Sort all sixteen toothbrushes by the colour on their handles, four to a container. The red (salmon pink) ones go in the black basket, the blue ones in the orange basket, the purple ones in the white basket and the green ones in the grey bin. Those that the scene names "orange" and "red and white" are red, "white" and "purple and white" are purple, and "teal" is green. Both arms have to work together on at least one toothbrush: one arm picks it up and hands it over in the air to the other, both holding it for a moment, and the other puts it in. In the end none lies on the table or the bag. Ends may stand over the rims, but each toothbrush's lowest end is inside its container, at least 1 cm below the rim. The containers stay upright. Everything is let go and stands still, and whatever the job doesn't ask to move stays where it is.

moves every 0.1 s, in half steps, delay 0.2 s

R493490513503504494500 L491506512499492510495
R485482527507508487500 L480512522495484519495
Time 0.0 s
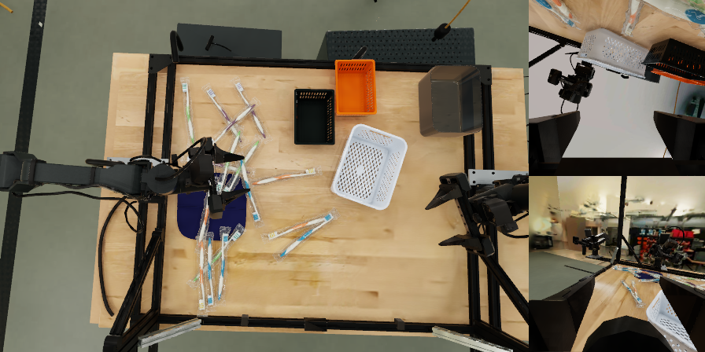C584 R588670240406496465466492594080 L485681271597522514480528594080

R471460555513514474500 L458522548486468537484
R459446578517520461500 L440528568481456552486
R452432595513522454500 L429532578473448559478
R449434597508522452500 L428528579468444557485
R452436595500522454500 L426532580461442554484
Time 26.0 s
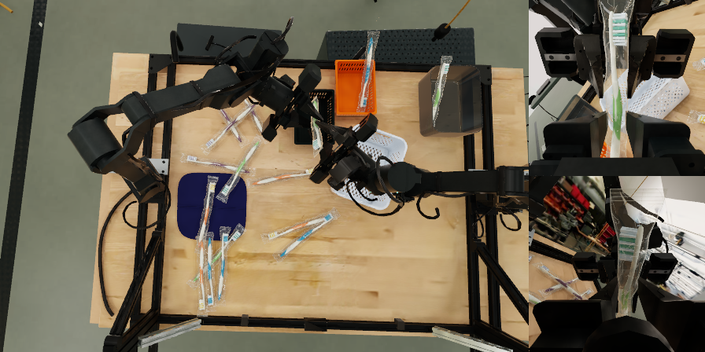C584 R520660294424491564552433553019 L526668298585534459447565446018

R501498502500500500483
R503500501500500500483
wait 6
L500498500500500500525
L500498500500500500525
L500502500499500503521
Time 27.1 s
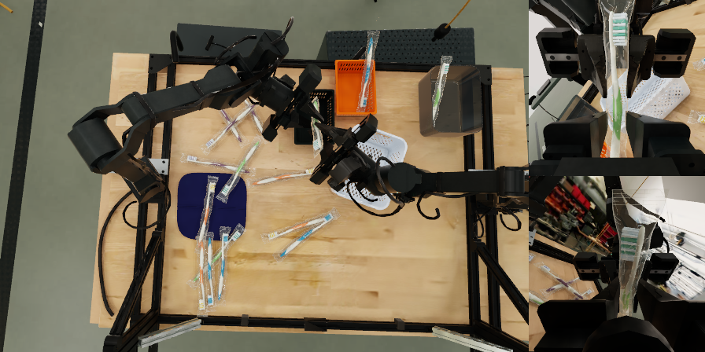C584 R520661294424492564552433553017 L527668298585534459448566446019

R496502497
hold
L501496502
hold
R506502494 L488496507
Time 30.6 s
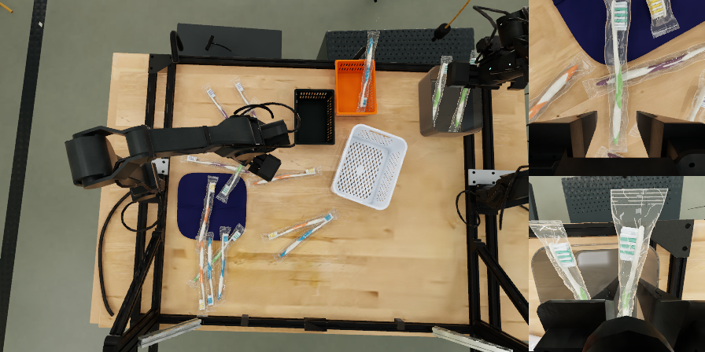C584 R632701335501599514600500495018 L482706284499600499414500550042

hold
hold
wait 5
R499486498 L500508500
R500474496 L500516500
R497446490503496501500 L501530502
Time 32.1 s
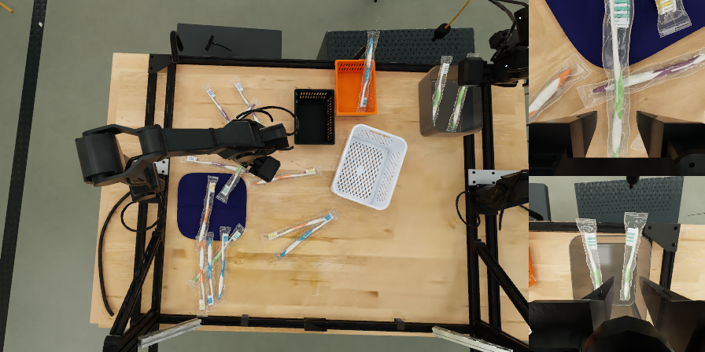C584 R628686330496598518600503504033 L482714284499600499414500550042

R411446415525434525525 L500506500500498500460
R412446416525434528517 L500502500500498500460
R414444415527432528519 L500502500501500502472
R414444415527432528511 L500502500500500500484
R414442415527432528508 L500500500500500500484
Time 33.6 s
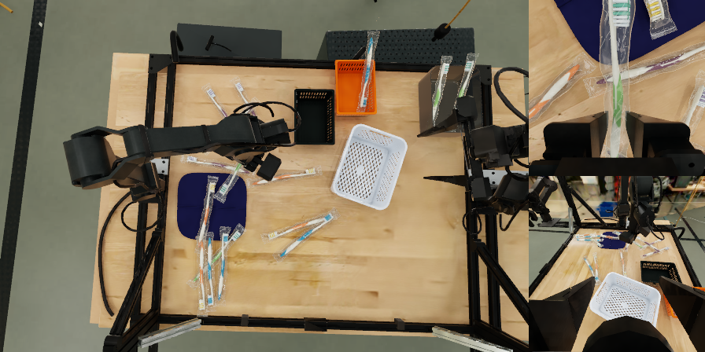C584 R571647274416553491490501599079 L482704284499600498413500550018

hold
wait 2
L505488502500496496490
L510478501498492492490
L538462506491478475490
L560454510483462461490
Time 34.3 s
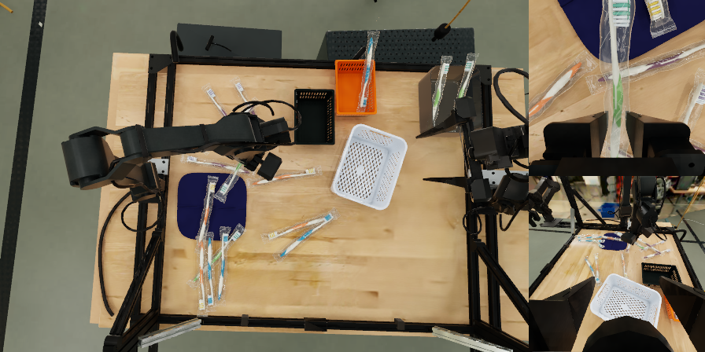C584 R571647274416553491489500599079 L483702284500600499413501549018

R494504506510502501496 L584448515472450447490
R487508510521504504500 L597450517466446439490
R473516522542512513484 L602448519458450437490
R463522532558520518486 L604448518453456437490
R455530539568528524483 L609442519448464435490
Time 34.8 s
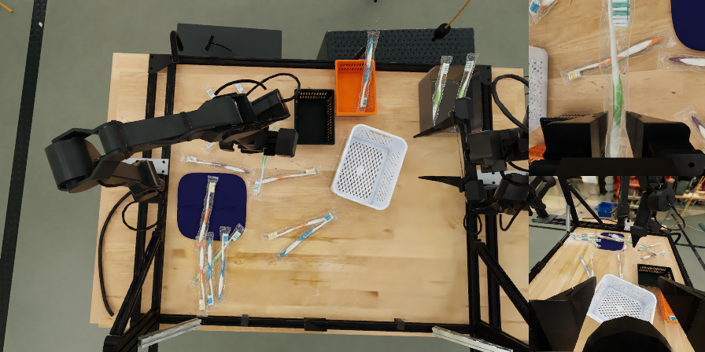C584 R569648275415552497491490599073 L501692288541590487410542509018

R453530542570534527490 L612440520444472437490
R451530543561538528493 L616438520441484439490
R449530544554542527500 L617436521439494440490
R449522540537530521500 L616436520445506446490
R452514536522520515500 L609438519450514452490
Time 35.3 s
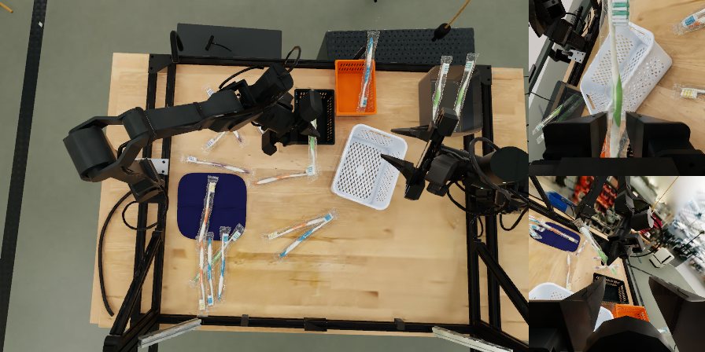C584 R556656285412523542521439577053 L530678293585545472447574458018

R452506534508508507500 L580454512468514467490
R455502530 L553470509479512479490
R466498521 L525484504491506491490
R477502513 L508498502
R491500505501500502460
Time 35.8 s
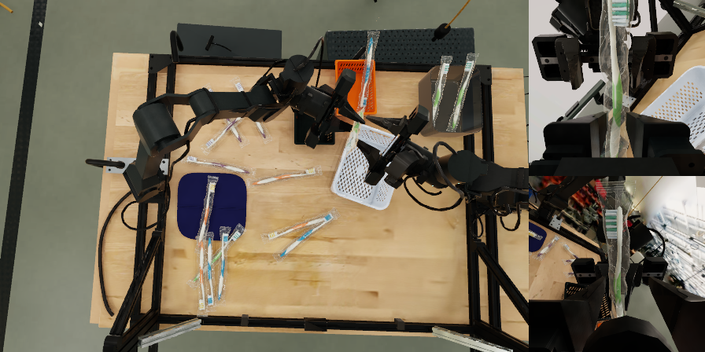C584 R545660294416509554534431564053 L551668297590506457465569437018

R499500503501500502460
R501498502500502500460
R501498502500502500480
R501498502501502502483
R502496503501502502484
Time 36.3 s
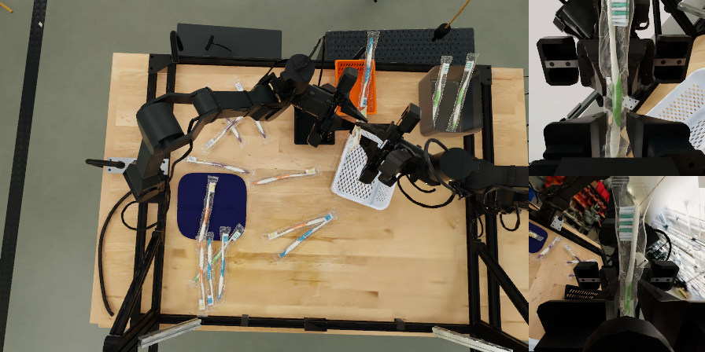C584 R542661294416509553533431565017 L552667297590505458466569436018

R502498503500502500484
R501496502
hold
hold
hold
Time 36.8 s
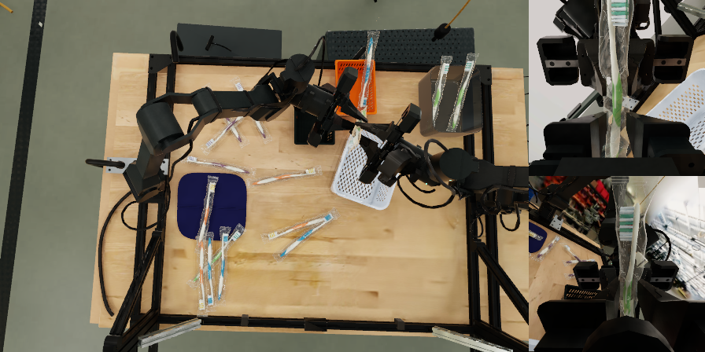C584 R542661294416509554533431564017 L552667297590505458466569436018

hold
L500502500500502500526
L500502500500502500526
L499500498500500500521
R498502497
R495504496 L501496502
R498502497 L500498504
L500496500
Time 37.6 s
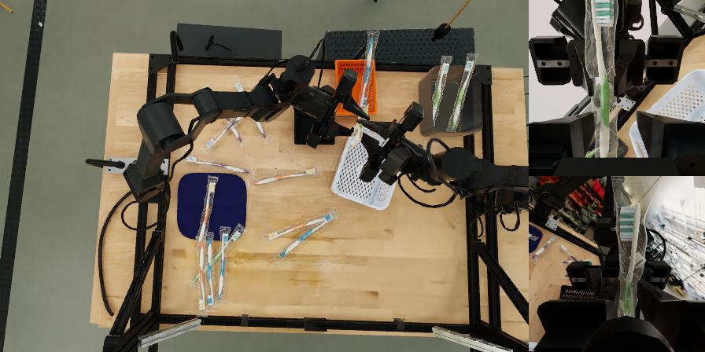C584 R543660295417508555536431563017 L551668296590505456465569436042

R506502494 L488498507
R514500492 L474498515
R542506502487508498490 L442508528509494504500
R566512516476516495490 L417520532521488509500
R595524543461532492490 L401538532543480520500
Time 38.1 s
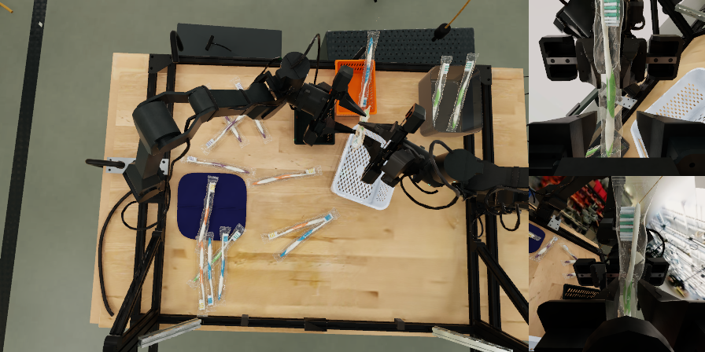C584 R545660294417509555535432564017 L548668299590506457466569437042

R611532559450542489490 L398554530558474530500
R620534571443552493490 L397562525571480541500
R622536571440554495490 L399564524573488549500
R622534571441560501490 L401558523570504555500
R622534571442564503490 L403558522565514560500
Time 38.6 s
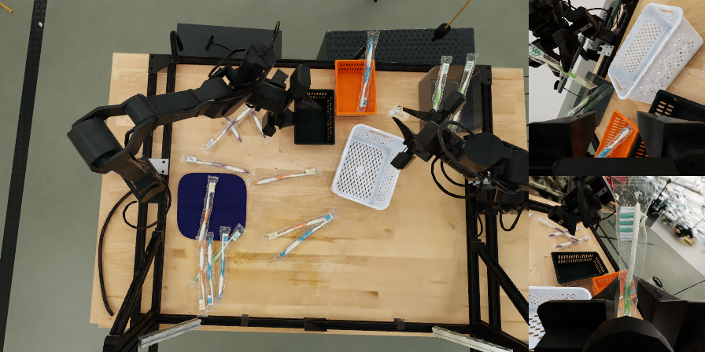C584 R571666306440538571555455571017 L523678306589541481455583466042

R620534571444568506490 L406554520556526563500
R622532571445572508490 L411552518551536563500
R618534567449574510490 L414548518542546563500
R617532565451576511490 L414550518537552566500
R596542552459566509490 L417546516527558565500
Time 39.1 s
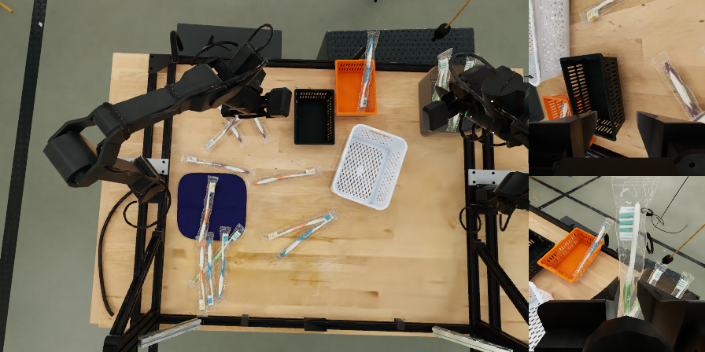C584 R601674324480572566591488540017 L499690310554584497418553520042

R576550538468554509490 L417546516520560564500
R542572513482530505490 L436546513510550551500
R520582498492514502490 L450550509505542541500
R502578492 L473542506501522522500
R502564495 L488530502502508508500
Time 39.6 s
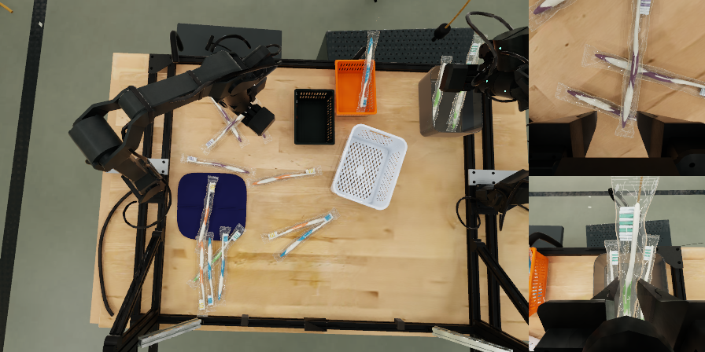C584 R621687334502588548600500496017 L480702314505600499425505566042

R499542498 L496516500
R501526497 L500506500
R500508500500500500514
R500504500498500501509
R500500500500500500507
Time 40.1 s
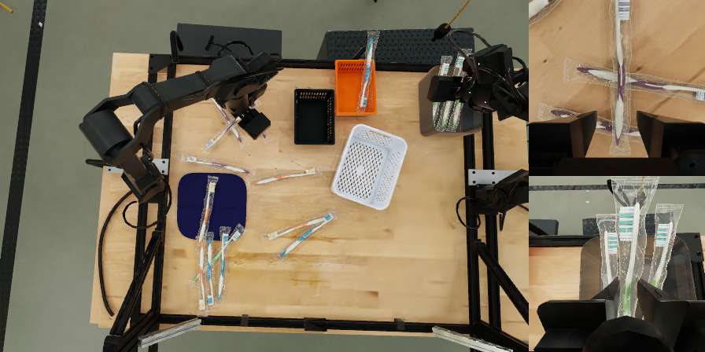C584 R621699333502588548600500496018 L478707314499600499430500572042

hold
hold
hold
hold
hold
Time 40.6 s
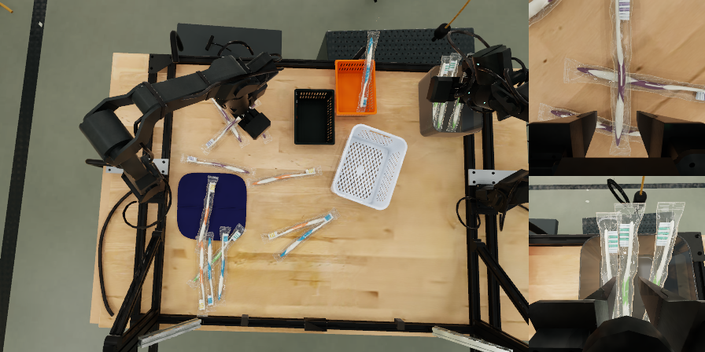C584 R621699332502588547600500496026 L478707314499600499430500572042

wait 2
R500488496 L500512500
R500476491 L500524500
R494450476499494503500 L500538500
R488430466499490503500 L500546500
R464422447502468508516 L500538500
R444426433505450513516 L500524500
R427432419507432517528 L500510500500500500460
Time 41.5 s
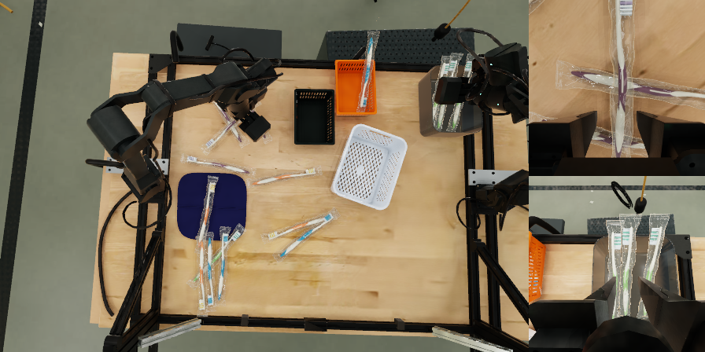C584 R619688327498588548600501501029 L478714314499600499430500572042

R421436416508424518519 L499506498498500501460
R416436412511420519526 L499502498498500501472
R418434411513420520516 L498502501500500500483
R418434411516420521514 L500500500500500500483
R419434412519422522506 L497500499500500500483
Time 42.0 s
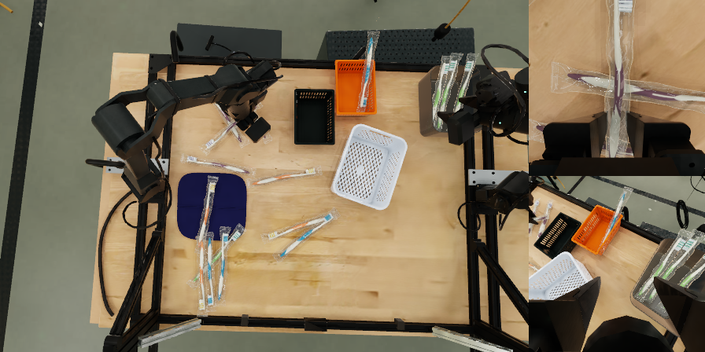C584 R600671307457581540580514558069 L478716314499600499430500572018

R419434408523420524500 L500488500
R420434410524422526500 L500476500
R425436416522426527500 L500450500
R430440420522430527500 L500432500
R451458440518450520500 L499442498
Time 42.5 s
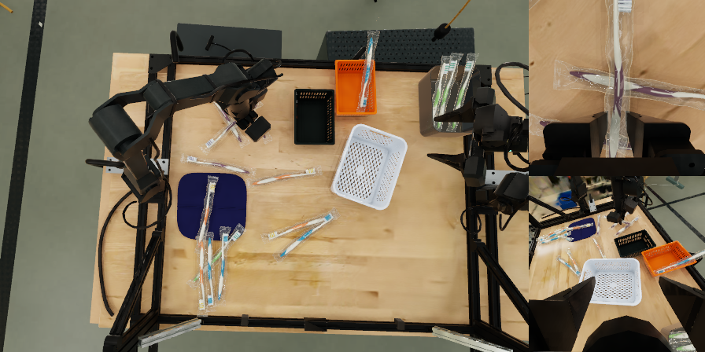C584 R580655285424564511522510597079 L478713315499600499430500572018

R467470461512468514500 L500458500
R484486484506486506500 L501480502
R494494494501494502500 L500492500
hold
hold
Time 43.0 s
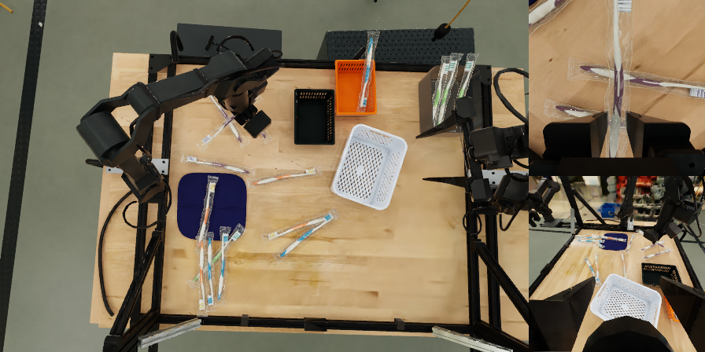C584 R571647274416553491489500599079 L478703314499600499430500572018

hold
hold
L508488498504502495490
L514474497509504491490
R485504511499498503496 L539448487522510474490
R471510521498496505500 L559430483534516458490
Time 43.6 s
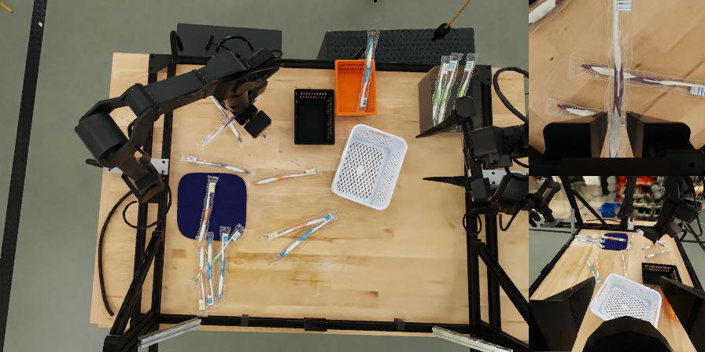C584 R571647274416553490489501599079 L479701314501600501431500572018

R438520544497488511483 L581416477544522443490
R415526561497484515485 L591412474549524436490
R400528574496482518483 L595410472549522432490
R396528576496482518491 L594408471547522428490
R395530575497480520494 L591406470543520425490
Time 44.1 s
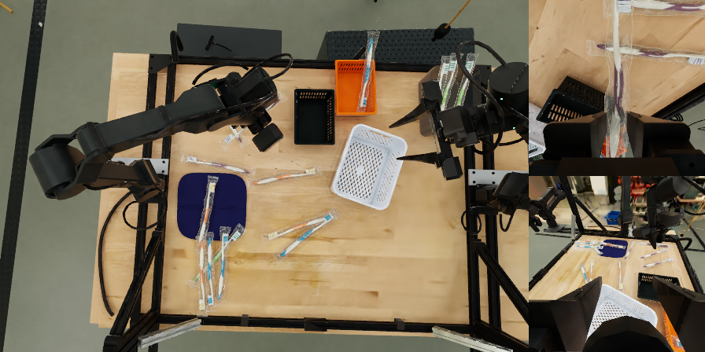C584 R557651284413546482481502598060 L496684309544585528444502583018

R396528572499482519500 L590406468540520425490
R406526550499486514500 L585408468535520428490
R419522527499490510500 L579416469532518430490
R434520500498494505500 L557440479522512449490
R443516488 L536460487513508465490
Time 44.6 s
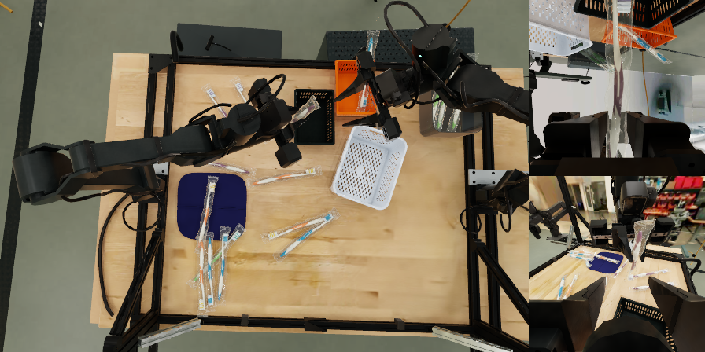C584 R533659301411532469467500595052 L520662302588529538460501592018

R460512486 L517480493506504485490
R474508490 L507498496
R489504497500502500460
R496502500500502500460
R501500502500500500460
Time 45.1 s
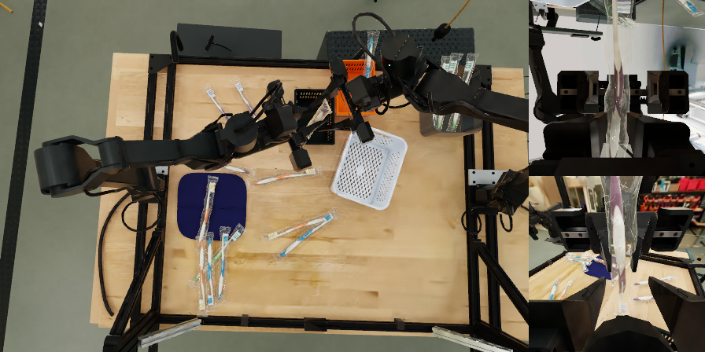C584 R522663299411531467465501594046 L527655300594506534466501594018

R501500502500500500480
R499500503502500499483
R500500504500502500483
R500498504501502502483
hold
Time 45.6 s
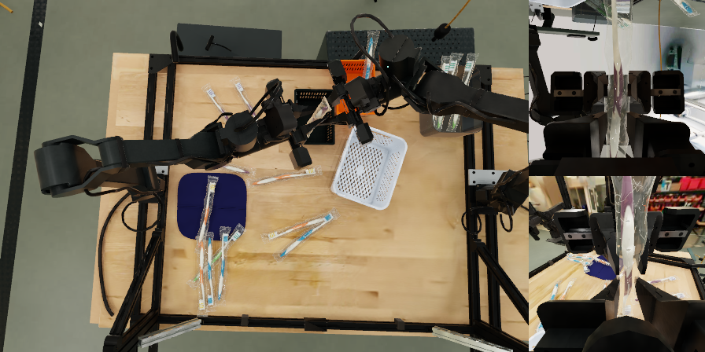C584 R522663298411531466465501594018 L527655301593506536464501593018

hold
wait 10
L500500500500500500526
L499498498500500500526
L499500498500500500521
R500502496 L497502504
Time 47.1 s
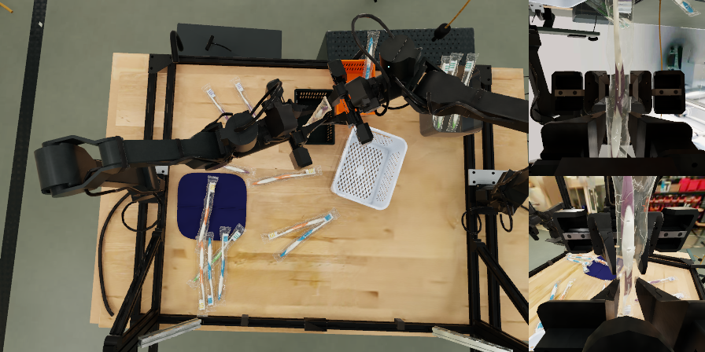C584 R522663298411531467466500594018 L527655300593506535465501594030

R499500494 L498502505
R500502496
hold
R507498501 L486500496
R515496503 L475498491
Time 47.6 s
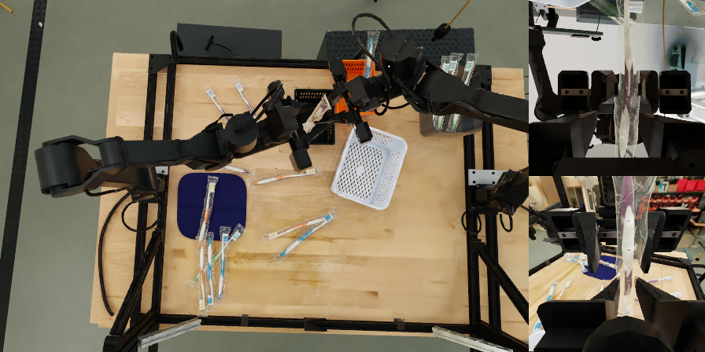C584 R521663299410531468466500594018 L527655300594506534466501594042

R538502490509496488490 L452506488493498504500
R558512477518494479490 L434514489484496509500
R581528448531486462490 L427536504465486520500
R592542428543480451490 L429556517449478528500
R598544418551468444490 L431566527437470531500
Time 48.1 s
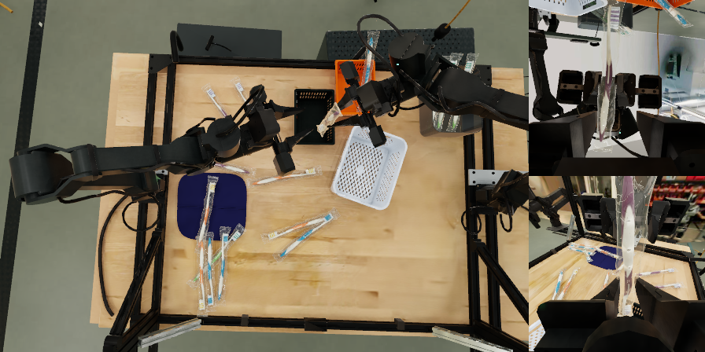C584 R530664296415542467462496593018 L516656298592513536463507593042

R595544420550458442490 L433570533432464531500
R593540425548450443490 L436568533432458531500
R590538427546444447490 L435568532434456530500
R579542437539444451490 L436568529437452526500
R571544447534446454490 L437566531438448525500
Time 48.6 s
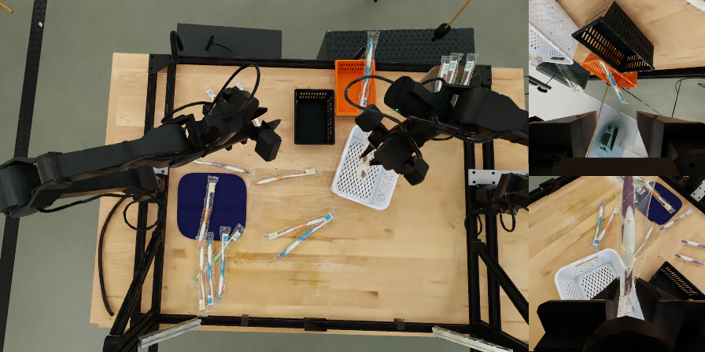C584 R554674275458586472428488569018 L498673305569558543431536563042

R549560468522462469490 L439564527441446526500
R530576488513476482490 L439564527444442527500
R514588504505492493490 L437566526447440528500
R506590506 L439562527448438527500
R502576508 L441560526451438527500
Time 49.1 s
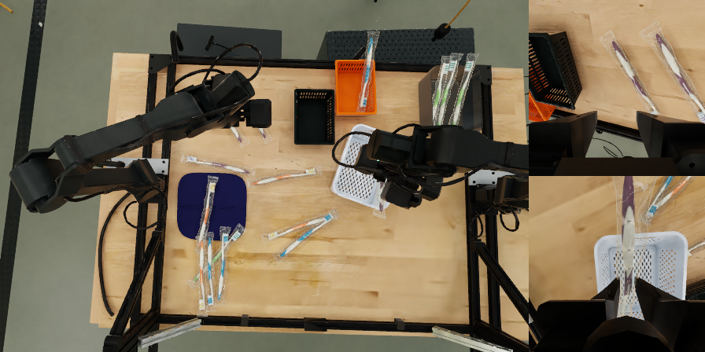C584 R568688266493598482408500538018 L482689311533590529406534503042

R500564504 L443560525454438528500
R500540504 L454560521464450522500
R501524502 L467558514475460516500
R498508501500498500514 L483544507487480510500
R500504500499500498509 L495530503495492503500
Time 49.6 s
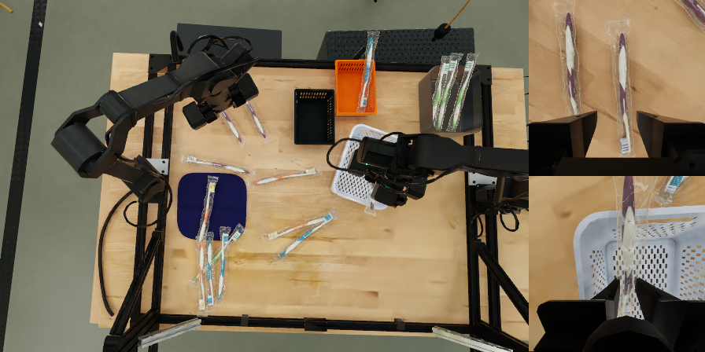C584 R568704267493598483408500538017 L468704317503600502414503448042

R499500498500500500507 L501514502
L500504500
hold
hold
hold
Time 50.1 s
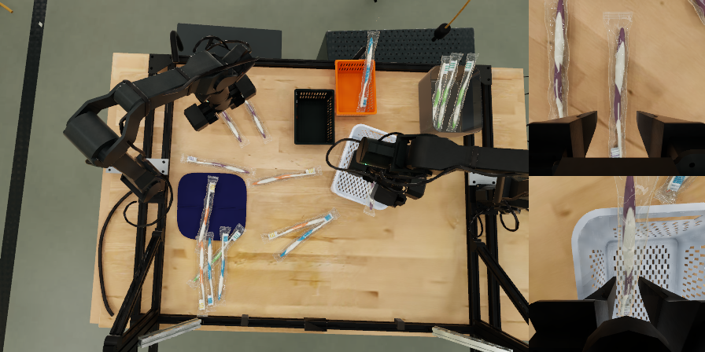C584 R568704267493598483407500538026 L467709317500600498418499443042

hold
R500486504 L500512500
R502474503 L500522500
R501442506 L500536500
R505422509 L502546499
R504408511498512508508 L500538500
R506408510496522514508 L501526502
R502412508490542526526 L501510502500500500460
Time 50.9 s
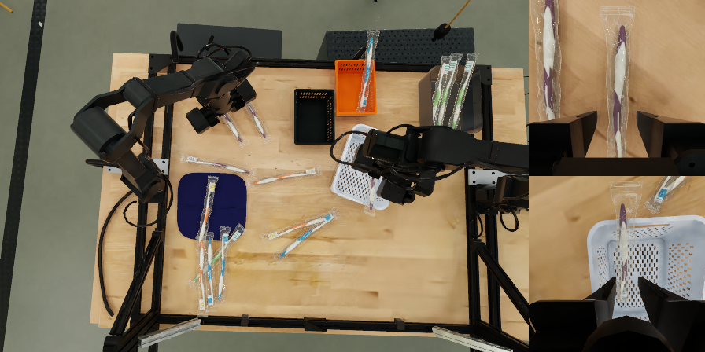C584 R569692269492598483408500539028 L467716317500600499418499443042

R504418507484556537521 L498504497498500501460
R505422509476566543531 L497500499501500502471
R505420509473566545521 L496500497501500502484
R505418509466562546518 L496502497498500501484
R505414509464560550508 L496502497498500501484
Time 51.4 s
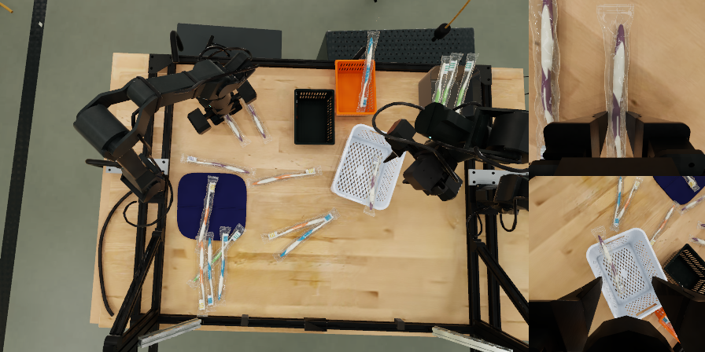C584 R570671271459589482435485575066 L468717317500600499418500443018

R508416509460552547500 L499490498
R508418509462546547500 L500476500
R507438508471530534500 L500450500
R504458503480520525500 L499434498
R502482499490508510500 L500442500
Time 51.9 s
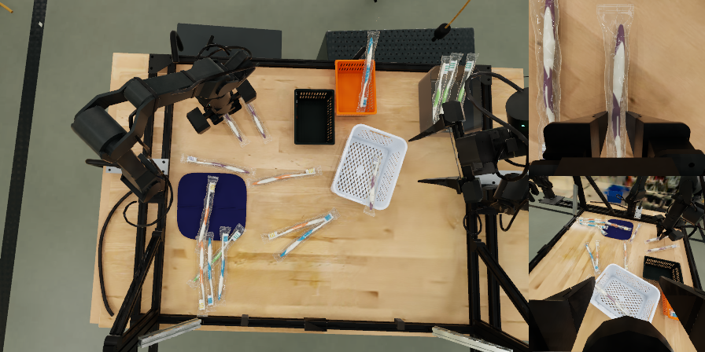C584 R570651274421560489483495598079 L467714317500600498418499443018

R502494499 L500460500
L501480502
L500494500
hold
hold
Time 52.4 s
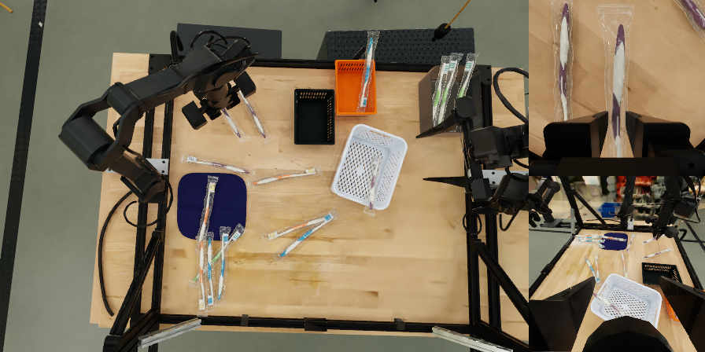C584 R571647274416553490489501599079 L467704317500600498418499443018

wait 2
L504488500503500498490
L508480498504498495490
L535460489516492480490
L558446486527486467490
R486506508507496505495 L586438477535482448490
R472508516516492512495 L602438473536478437490
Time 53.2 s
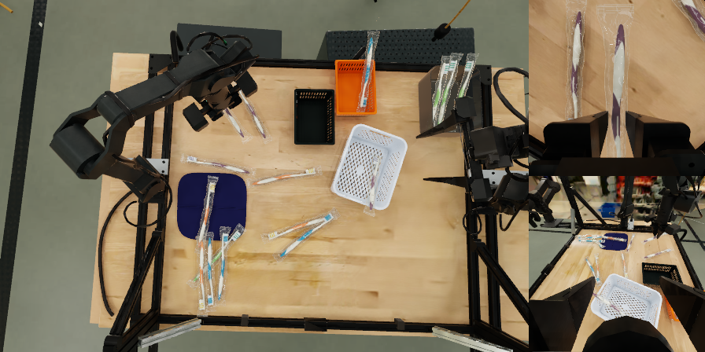C584 R571647274416553490489501599079 L472699316508599506420510441018

R443518534532484521483 L606440468531478428490
R422522548546480529485 L604438469523480423490
R404528558556476535483 L600438469514486419490
R399530561562476537491 L597440469507490418490
R401528557561480535495 L594442468500496418490
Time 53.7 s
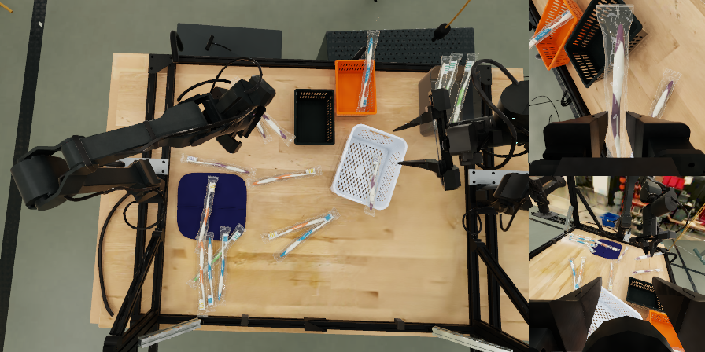C584 R558651282409541492479474594060 L497684309556575536454564439018

R406526553555484533500 L593442469494500416490
R417522532538490522500 L583446472489504423490
R427516518524494514500 L577450473487508427490
R440510504510498506500 L555466479490508449490
R447510500 L535480485490506466490
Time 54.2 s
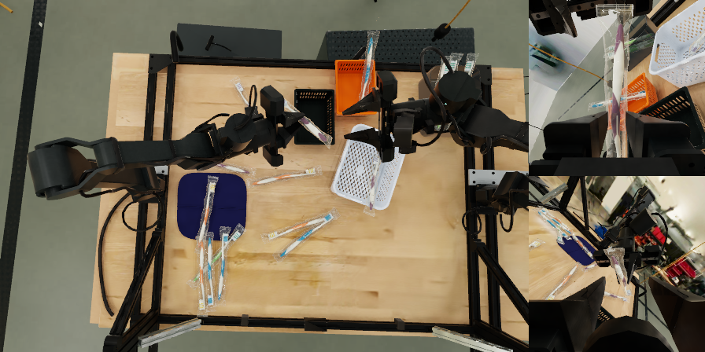C584 R535658294403520490479432570053 L520671302590523538508576435018

R464504497 L517488493496502484490
R476504498 L505498497
R489502501500500500460
R497502502500500500460
R501500502500500500460
